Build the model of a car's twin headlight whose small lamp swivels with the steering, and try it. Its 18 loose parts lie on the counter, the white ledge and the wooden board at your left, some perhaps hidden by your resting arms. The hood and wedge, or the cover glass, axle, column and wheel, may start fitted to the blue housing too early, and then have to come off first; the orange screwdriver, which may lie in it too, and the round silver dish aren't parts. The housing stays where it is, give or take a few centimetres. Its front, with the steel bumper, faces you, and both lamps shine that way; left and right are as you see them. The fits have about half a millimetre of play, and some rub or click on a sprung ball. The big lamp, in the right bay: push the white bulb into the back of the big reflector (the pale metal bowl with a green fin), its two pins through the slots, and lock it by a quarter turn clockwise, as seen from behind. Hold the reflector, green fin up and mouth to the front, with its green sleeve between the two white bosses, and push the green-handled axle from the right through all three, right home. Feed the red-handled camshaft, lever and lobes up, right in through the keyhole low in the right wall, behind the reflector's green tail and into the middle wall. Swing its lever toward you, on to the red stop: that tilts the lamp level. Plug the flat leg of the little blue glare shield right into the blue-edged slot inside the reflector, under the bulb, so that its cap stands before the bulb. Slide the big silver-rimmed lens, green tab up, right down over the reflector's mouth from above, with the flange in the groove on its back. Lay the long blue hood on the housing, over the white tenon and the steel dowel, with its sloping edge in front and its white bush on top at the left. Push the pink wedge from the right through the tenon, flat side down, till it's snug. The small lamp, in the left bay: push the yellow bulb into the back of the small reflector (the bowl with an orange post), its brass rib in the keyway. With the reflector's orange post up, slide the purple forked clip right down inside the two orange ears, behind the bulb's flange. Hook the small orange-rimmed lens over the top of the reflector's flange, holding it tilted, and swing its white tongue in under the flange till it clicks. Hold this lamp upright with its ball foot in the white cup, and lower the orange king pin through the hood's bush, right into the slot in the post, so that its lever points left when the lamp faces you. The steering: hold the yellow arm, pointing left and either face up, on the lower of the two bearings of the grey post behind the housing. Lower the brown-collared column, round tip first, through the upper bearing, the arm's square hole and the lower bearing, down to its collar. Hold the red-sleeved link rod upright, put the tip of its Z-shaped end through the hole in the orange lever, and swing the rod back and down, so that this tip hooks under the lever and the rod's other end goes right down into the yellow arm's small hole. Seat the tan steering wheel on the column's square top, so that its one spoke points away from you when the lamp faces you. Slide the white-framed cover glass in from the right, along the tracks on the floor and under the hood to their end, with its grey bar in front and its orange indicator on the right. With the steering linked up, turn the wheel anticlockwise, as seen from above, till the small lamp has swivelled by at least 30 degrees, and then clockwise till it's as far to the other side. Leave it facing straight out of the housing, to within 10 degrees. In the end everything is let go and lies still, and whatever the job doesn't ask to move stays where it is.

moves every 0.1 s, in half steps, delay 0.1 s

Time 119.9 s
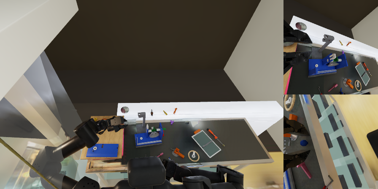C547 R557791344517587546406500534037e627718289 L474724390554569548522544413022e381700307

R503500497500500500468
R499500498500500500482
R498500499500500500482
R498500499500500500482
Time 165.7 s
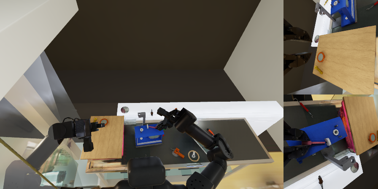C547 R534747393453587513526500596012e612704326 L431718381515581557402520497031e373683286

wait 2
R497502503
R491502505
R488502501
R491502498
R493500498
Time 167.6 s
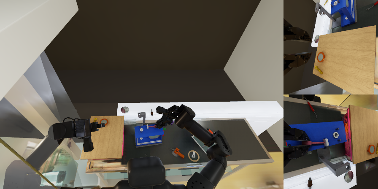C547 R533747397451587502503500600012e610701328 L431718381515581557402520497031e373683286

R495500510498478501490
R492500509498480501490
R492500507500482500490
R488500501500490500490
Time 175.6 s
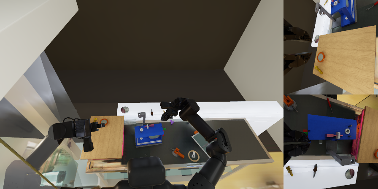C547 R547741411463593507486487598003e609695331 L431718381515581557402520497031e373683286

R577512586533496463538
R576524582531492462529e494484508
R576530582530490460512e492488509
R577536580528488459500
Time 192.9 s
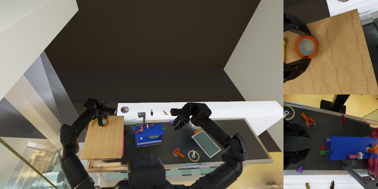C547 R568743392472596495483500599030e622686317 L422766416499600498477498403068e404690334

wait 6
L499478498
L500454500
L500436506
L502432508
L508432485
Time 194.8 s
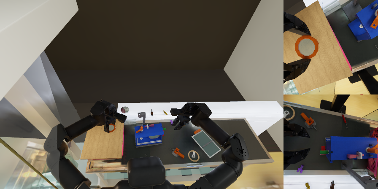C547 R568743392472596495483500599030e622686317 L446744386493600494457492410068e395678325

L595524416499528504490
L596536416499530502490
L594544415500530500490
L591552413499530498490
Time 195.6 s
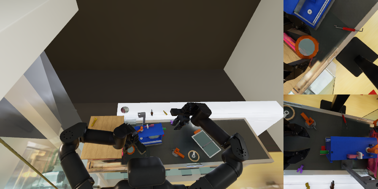C547 R568743392472596495483500599030e622686317 L483763353492600497426493434068e408682336

L559614460496524493490
L533604491495514497490
L515586515498508499490
L503564518e508544500
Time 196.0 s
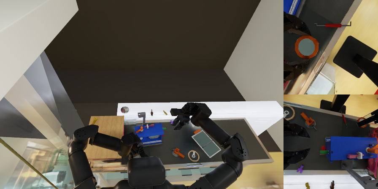C547 R568743392472596495483500599030e622686317 L493784348497600497417495445068e416692340

L499550504e506540498
L501534496
L502522499
L503510503
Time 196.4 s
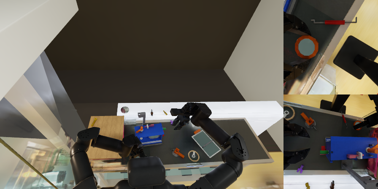C547 R568743392472596495483500599030e622686317 L493793349497600496417495445068e417698340

L503504503
L503500503
L501500504
L501500504
L501498504
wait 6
R511518480502510508500 L501500502500500500514
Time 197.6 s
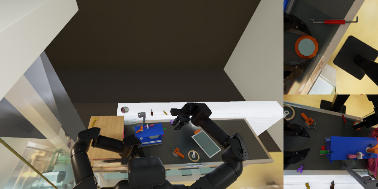C547 R568743392472596495483500599030e622686316 L493794349497600497416495445068e417699340

R522536460504522513500 L500500500500500500514
R541562432503534518514 L502480499500500500512
R543574417505538524514 L502460499500500500505
R551580408503542524510 L501448504
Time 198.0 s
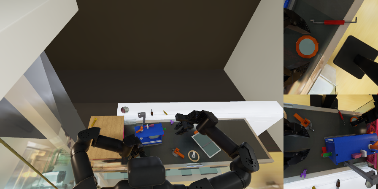C547 R573751385461592506502494600036e629688301 L493792349496600496416495446081e417698340

R550582406501542525500 L502448506
R548582405501542525500 L493442504
R549584405501542525500 L482436503
R547584403501542527500 L470416503
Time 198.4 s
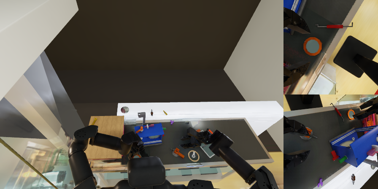C547 R583766368449582525533493594042e635687274 L492781349496600496416495446081e414693339

R547584403501542527500 L463398502e448466471
R538572416500536521500 L458390506e444466466
R534562430499530517500 L456394505
R516534460499516511500 L443398504
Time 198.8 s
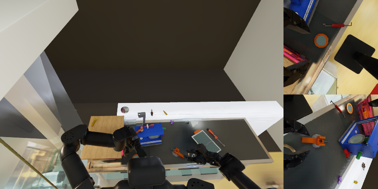C547 R591780353444572542558497581043e633684256 L485761349496600496416494446081e405686334

R508518479497506503500 L435404504
L433432505
Re502492506 L437456506
Re502492506 L461480501
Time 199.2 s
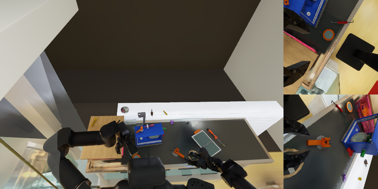C547 R592783349444570545562499578043e632684253 L472745349496600496416495446081e394679325

L487492499e490488486
Le499488496
hold
hold
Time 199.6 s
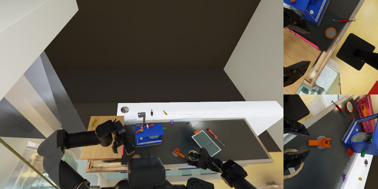C547 R592783349444570544562500578043e632683254 L469743349497600497417496445081e391678321

hold
hold
hold
R490512509
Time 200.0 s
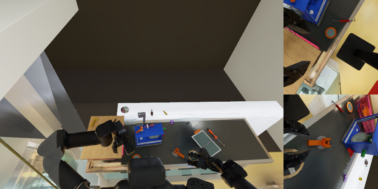C547 R592783349444570544562500578043e633684255 L469743349497600497417495445081e391678321

R482522516
R479524514
R488514508
R492512507
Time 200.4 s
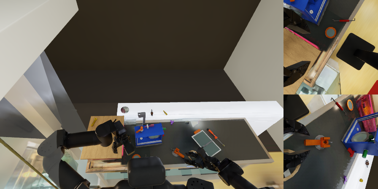C547 R589786352444570544562500578043e634685258 L469743349496600497416495445081e391678321

R492512507
R490512507
R492512507
R495508504
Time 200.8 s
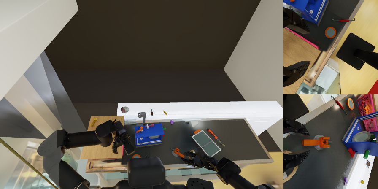C547 R588789353445570544562500578043e634686261 L469743349497600497416495445081e391678321

R495506504
R493508506
R493506504
R494504502
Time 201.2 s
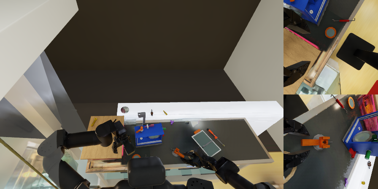C547 R587790354445570544562500578043e634687263 L469743349497600497416495445081e391678321

hold
R498500501500500500460
R501500502500500500460
R501500502500500500467
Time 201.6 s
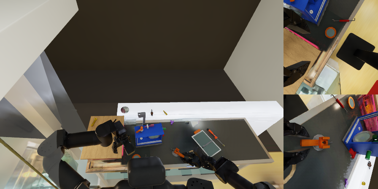C547 R586791354445570544562500578026e635687263 L469743349497600497416495445081e391678321

R500500500500500500481
R500500500500500500481
R500500500500500500481
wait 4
R500478500
R500454500
R497438505
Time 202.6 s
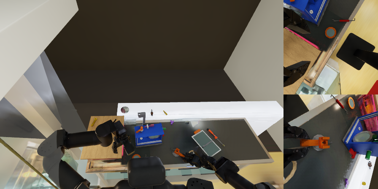C547 R587789354445571544562500578020e634687262 L469743349497600497416495445081e391678321

R498436507
R470448504510500507490 Le501478496
R443460504519498515490 Le501474496
R412462496523496522490 L495496506
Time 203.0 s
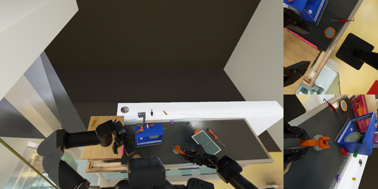C547 R583778355443567547562498578020e633684256 L469744349497600496416495445081e391676321

R397458496529498527490
R384454494529498529490 L506468500497498497500
R383456492529498529490 L512436499494498495500
R383452492530496531490 L540408507487496483474
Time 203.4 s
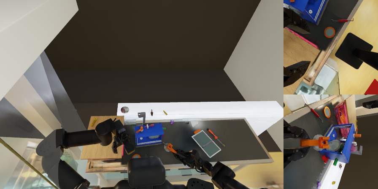C547 R563769355433544559563492577020e634688259 L470740348497600494417494445081e391674321

R385454490530494531490 L563398509477494471474e520468511
R388456493529496529490 L580412517472490462480e522482519
R387458491527496528490 L589428520471488456493
R385456490529494529490 L592458521465486452500
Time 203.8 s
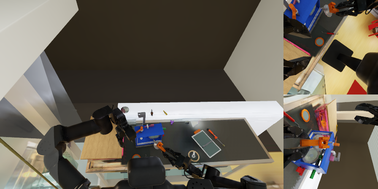C547 R541759355426514566564487575020e634696277 L483721349520595476419502441056e395671323

R384458488529494529490 L591478526465484450500
R401468489521494523490e454566601 L582514532465482450500
R418472490518494520490e458558564 L574540539465482450500
R459486495510498512490 L546566528474486468500
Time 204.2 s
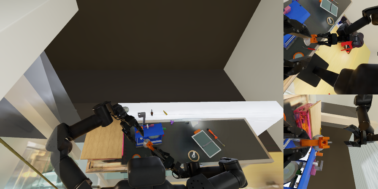C547 R520750354424488564565483574020e628707301 L501718355555573460429516431056e398681328

R484498496 L523580516485492484500
L509548504492496494500e502542501
L502520501e502522499
R499496498 L504498499
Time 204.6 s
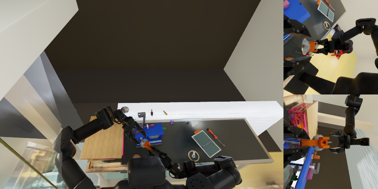C547 R517750354424484563565483574020e625710305 L505729358565563457435516426056e398693329

R499496498
hold
hold
hold
